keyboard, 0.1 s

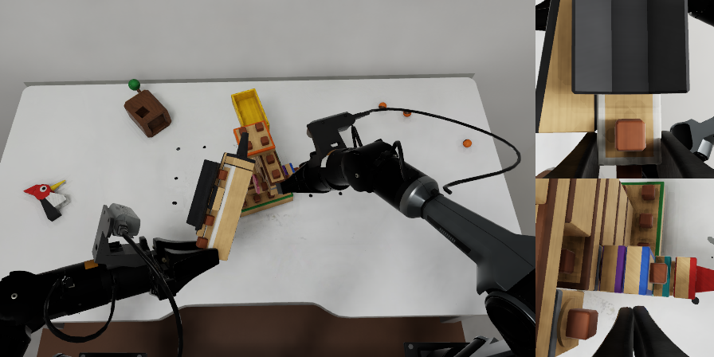R 55 688 343, -39 84 37, 88 22 43, 0. L -94 539 151, 88 33 34, 46 -74 -50, 31. Camera 850, -1 90 44, 100 1 0

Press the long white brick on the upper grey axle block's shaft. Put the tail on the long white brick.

L> f2 w3 k4 q1 l1 x31
